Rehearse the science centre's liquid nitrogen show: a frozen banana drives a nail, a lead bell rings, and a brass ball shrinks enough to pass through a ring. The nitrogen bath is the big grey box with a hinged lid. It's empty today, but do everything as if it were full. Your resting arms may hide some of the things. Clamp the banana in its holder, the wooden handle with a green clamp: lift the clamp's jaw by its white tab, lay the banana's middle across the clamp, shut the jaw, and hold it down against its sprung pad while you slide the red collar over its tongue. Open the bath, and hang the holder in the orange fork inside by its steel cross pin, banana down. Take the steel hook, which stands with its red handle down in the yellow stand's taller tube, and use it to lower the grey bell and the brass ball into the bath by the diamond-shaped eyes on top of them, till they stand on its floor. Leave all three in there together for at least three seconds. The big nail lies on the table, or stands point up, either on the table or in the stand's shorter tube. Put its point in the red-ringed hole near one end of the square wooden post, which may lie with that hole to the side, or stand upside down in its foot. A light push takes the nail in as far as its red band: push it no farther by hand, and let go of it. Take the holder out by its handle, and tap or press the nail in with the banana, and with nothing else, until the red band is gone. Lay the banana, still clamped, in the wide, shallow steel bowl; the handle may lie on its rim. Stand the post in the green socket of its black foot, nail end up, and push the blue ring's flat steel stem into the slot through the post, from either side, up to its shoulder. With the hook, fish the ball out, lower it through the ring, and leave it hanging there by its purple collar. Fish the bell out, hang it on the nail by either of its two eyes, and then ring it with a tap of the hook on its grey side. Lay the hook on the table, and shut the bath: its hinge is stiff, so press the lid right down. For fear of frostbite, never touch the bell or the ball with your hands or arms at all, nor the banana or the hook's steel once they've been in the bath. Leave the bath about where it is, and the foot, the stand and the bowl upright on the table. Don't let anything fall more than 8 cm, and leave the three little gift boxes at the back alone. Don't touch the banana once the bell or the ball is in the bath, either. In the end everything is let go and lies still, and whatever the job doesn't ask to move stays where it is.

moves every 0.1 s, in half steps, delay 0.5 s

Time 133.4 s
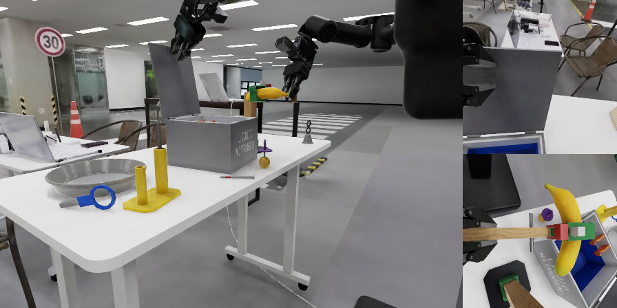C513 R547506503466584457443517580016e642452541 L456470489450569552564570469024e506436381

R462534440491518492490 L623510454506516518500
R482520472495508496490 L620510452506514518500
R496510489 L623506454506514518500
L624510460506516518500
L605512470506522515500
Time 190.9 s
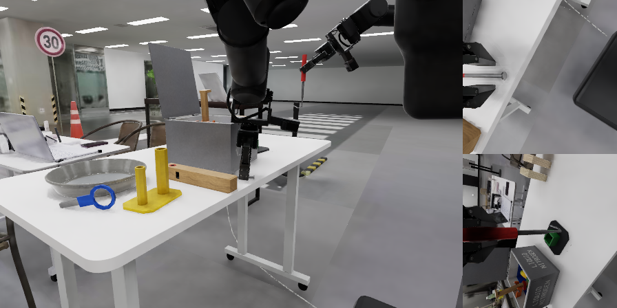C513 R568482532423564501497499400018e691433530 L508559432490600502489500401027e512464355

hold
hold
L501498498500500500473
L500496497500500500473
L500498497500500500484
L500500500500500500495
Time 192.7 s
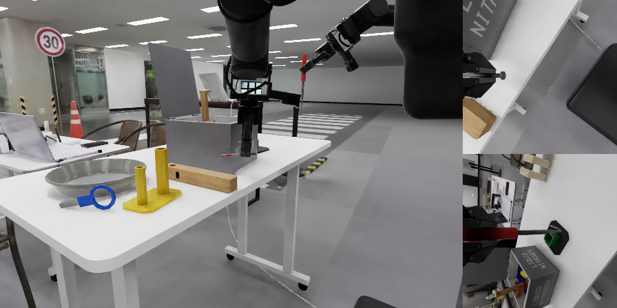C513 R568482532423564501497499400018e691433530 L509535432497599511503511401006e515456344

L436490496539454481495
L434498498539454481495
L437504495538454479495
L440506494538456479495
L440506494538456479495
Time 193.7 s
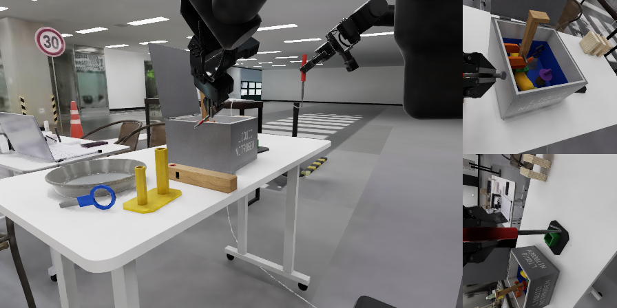C513 R568482532423564501497499400018e691433530 L483514435487562577579554470006e528448324

L450510498539456478495
L453512497539456478495
L459522497539458481495
L463530498539458481495
L480560496535460480495e491574539
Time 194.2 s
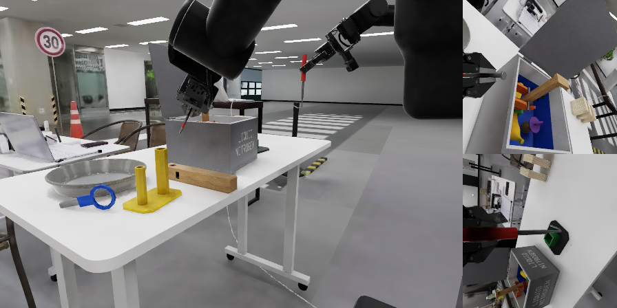C513 R568482532423564501497499400018e691433530 L468513435462535586589539524006e527452327

L493580499534464481495e499590546
L501584496520478485495
L505574497506490492495
L498536496
L501516498
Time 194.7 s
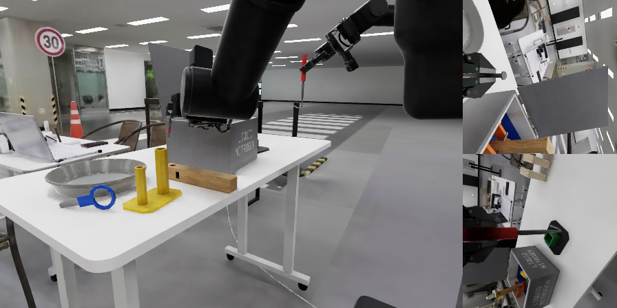C513 R568482532423564501497499400018e691433530 L458517435437515576577511562006e523461333

hold
hold
hold
L500506497
L500510497
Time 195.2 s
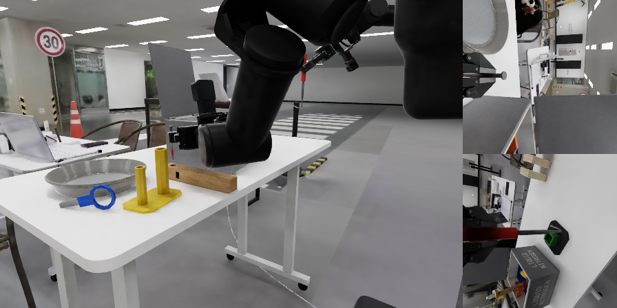C513 R568482532423564501497499400018e691433530 L458530435430512570571500571006e523473340

L503514500
L503516500499500502495
L503516500
L502516501
L502516501
L502516501
L503518500
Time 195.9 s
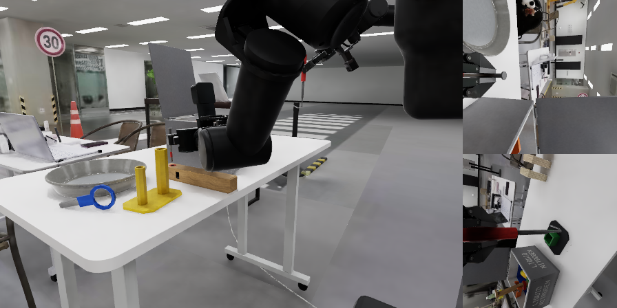C513 R568482532423564501497499400018e691433530 L458533434429512570570500571006e524475341

L500500500500500500495
L500500500
hold
hold
hold
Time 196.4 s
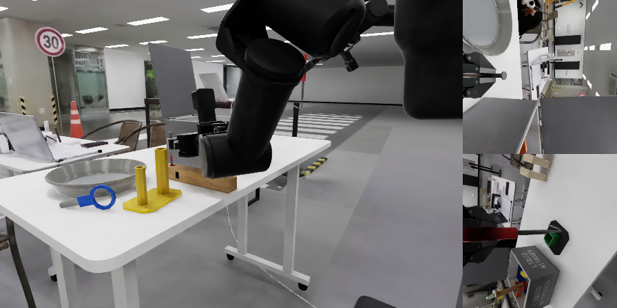C513 R568482532423564501497499400018e691433530 L458535435429511570570501571006e524477343

hold
L500504500
L500506500498500499495
L501510498
L503510500
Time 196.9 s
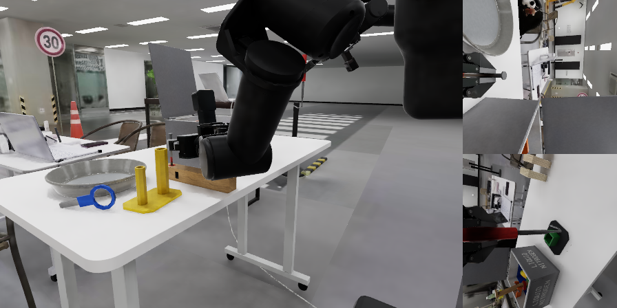C513 R568482532423564501497499400018e691433530 L458535435429511570570501571006e524477343

L503506500
hold
hold
hold
L502502501498500499535
L502502501498500499535
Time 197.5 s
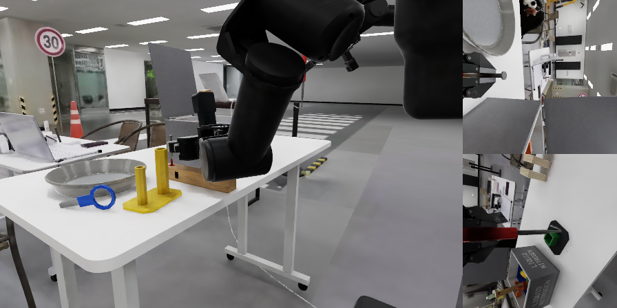C513 R568482532423564501497499400018e691433530 L458536435429512570570501571006e524477343

L500500500500500500527
L498498499500500500509
hold
hold
hold
hold
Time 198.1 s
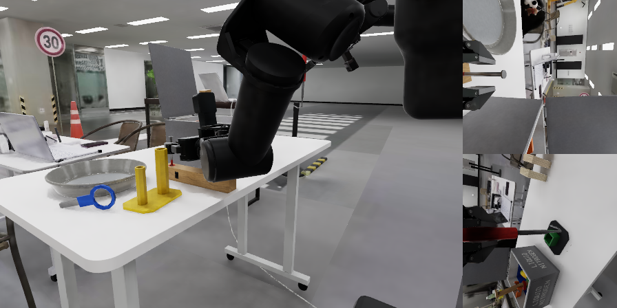C513 R568482532423564501497499400018e691433530 L458537435429512570570501571038e524477343

L511496486
L523492472
L534480458496506499500
L540470455494512498500
L529458493484532497500
L521452538474550497500
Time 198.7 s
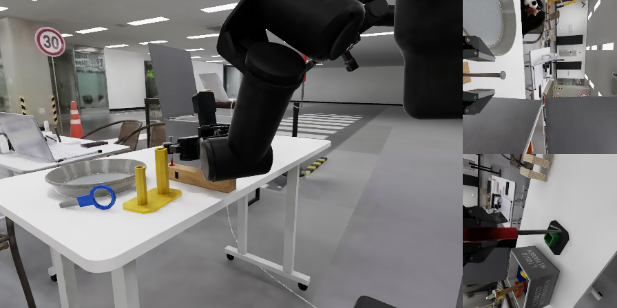C513 R568482532423564501497499400018e691433530 L460536433429512570570501571039e525474340

L508434553476554498500
L507430555476554498500
L507430555476556498500
L503428557477556499500
L501430555476554501500
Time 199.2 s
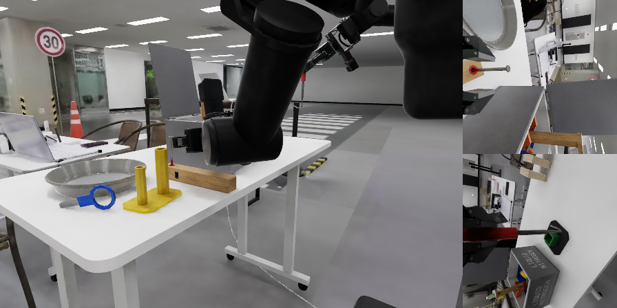C513 R568482532423564501497499400018e691433530 L469529432452527584588507548039e525463333

L501432558474554500500
L501432558477554499500
L501434555477552499500
L499448546482540500500
L497456539487530500500e472506568
